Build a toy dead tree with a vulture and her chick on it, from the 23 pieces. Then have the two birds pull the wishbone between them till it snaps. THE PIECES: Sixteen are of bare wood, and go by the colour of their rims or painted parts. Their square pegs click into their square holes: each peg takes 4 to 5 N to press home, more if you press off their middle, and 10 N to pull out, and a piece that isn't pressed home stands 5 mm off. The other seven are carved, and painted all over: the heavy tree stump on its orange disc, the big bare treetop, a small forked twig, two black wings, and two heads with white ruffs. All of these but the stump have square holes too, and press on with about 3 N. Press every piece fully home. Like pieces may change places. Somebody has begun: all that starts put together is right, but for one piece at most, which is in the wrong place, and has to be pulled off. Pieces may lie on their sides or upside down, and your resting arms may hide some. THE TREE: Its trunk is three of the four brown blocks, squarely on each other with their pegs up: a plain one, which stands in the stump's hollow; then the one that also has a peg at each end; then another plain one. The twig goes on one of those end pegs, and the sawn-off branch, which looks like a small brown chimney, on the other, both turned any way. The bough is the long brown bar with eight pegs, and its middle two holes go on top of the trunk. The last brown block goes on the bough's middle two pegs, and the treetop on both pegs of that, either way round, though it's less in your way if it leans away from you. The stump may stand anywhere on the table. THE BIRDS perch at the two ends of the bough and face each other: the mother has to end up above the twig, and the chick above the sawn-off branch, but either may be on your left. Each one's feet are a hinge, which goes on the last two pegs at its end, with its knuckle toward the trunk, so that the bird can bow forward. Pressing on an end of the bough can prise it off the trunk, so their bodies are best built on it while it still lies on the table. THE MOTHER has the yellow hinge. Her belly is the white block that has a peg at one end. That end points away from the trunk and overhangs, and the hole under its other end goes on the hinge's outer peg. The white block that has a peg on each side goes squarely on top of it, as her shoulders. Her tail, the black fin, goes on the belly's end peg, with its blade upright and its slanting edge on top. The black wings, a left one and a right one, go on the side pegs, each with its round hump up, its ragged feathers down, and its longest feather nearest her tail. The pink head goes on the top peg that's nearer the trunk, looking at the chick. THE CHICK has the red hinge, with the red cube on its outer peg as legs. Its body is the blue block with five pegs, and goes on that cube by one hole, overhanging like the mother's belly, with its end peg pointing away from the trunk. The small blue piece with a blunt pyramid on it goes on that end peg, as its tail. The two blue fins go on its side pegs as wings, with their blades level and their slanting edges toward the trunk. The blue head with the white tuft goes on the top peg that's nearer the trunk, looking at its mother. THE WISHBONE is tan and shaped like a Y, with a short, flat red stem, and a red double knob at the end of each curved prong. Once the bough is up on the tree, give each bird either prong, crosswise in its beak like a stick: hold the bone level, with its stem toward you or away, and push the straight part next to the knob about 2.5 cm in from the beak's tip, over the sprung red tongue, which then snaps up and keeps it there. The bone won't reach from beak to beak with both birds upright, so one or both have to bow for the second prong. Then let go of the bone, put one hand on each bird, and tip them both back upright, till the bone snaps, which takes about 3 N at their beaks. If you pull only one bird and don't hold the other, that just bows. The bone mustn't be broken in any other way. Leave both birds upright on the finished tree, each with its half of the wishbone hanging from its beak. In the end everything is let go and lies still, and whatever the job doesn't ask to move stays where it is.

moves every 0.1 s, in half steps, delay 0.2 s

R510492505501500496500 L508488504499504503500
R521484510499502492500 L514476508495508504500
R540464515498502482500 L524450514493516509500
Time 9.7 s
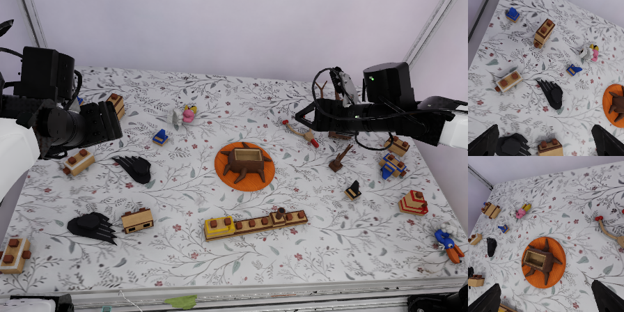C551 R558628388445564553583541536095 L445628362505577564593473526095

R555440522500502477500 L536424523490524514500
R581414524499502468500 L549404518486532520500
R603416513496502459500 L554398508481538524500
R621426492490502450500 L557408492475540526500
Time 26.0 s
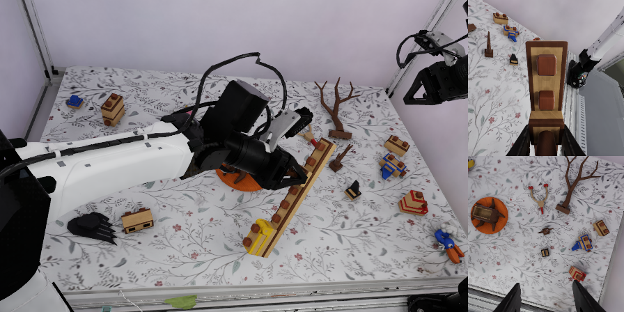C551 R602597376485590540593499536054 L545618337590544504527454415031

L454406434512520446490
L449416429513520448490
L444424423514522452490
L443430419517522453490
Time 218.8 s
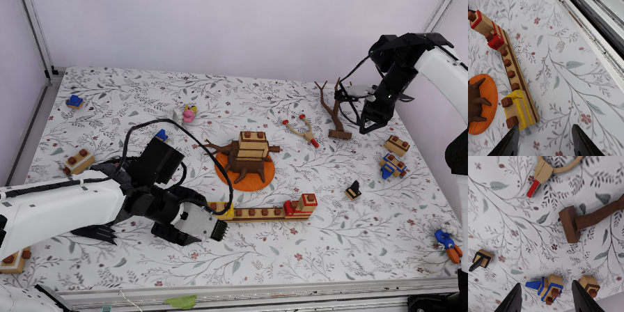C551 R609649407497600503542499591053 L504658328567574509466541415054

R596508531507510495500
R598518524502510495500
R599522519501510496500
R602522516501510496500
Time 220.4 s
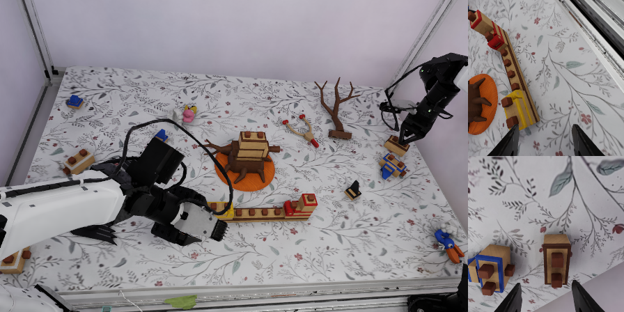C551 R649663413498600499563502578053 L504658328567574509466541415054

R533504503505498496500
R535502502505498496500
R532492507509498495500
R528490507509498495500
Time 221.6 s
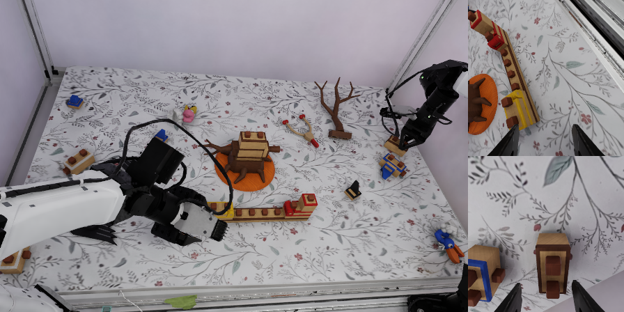C551 R652668413498600498563503577053 L504658328567574509466541415054

R501480502
R499478503
R497478503
R496484501
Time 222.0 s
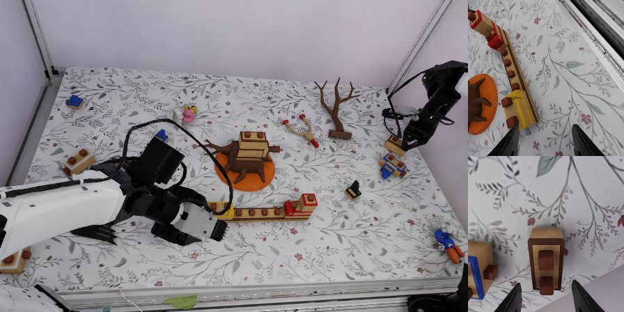C551 R654668413499600499563501578053 L504658328567574509466541415054

R496494499
R496504499
R496506499
R496506499
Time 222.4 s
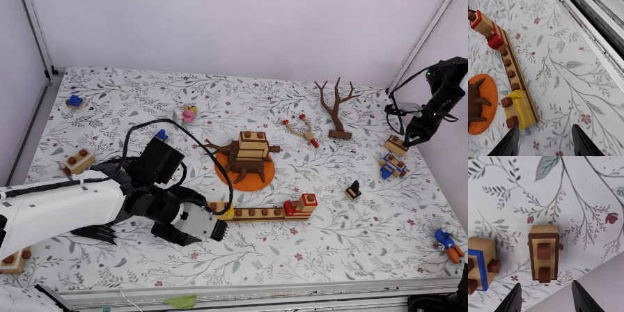C551 R654664413500600501563499578053 L504658328567574509466541415054

R496506499
R497506499
R497506499
R500506500
R500506500
R500506500
R500508500
R500508500
R497518499
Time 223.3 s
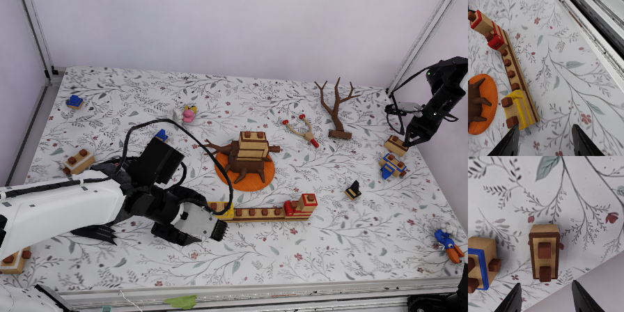C551 R654664413500600501563499578053 L504658328567574509466541415054

R494530500
R494540500
R495550498
R497546497
R499542498
R499538503
R500538500
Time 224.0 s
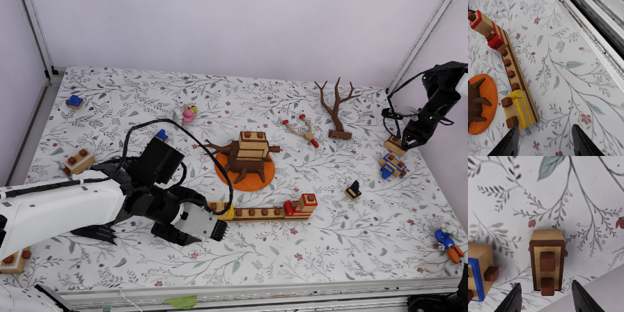C551 R653668413500600501562500578053 L504658328567574509466541415054

R499538498
R499540496
R499540496
R499538496
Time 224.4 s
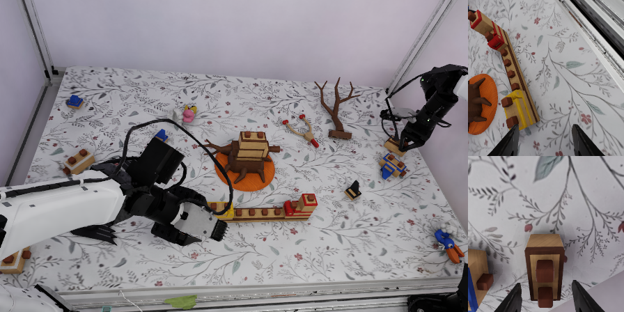C551 R653670414500600502562499578053 L504658328567574509466541415054

R501534496
R499528496
R500524494
R500522494
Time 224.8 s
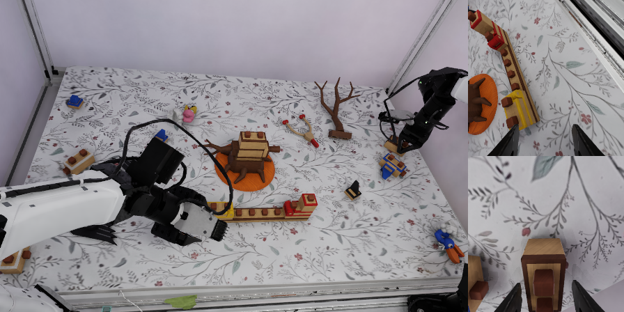C551 R653673414500600502562499578053 L504658328567574509466541415054

R499522492
R497522492
R498520494
R499512498
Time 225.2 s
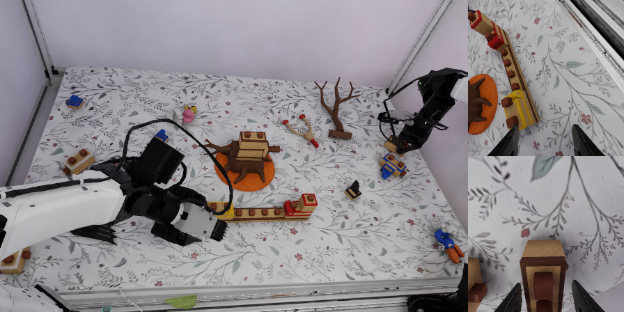C551 R653673414500600501562499578053 L504658328567574509466541415054

R500506500
hold
hold
hold
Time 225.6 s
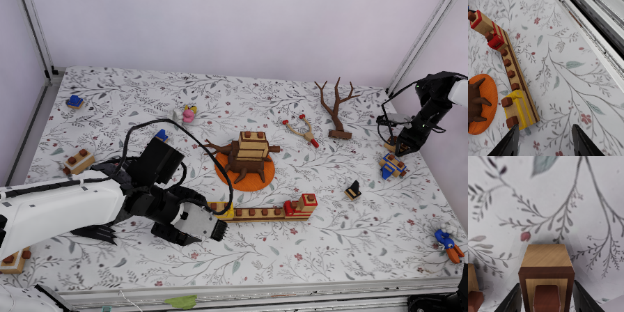C551 R653676413500600500563500578053 L504658328567574509466541415054

hold
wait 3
R500498500500500500466
R500498500500500500466
R500498500500500500477
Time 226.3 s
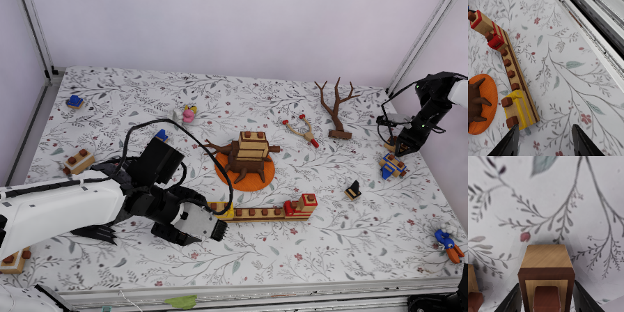C551 R653676413500600500563500578047 L504658328567574509466541415054

R500498500500500500488
R500498500500500500488
R500498500500500500488
R500482500 L496496506500496500500
R500468500 L492494514498490501500
R493440505503498501490 L486488524496480501500
R488412513506496500490 L478482534492472503500
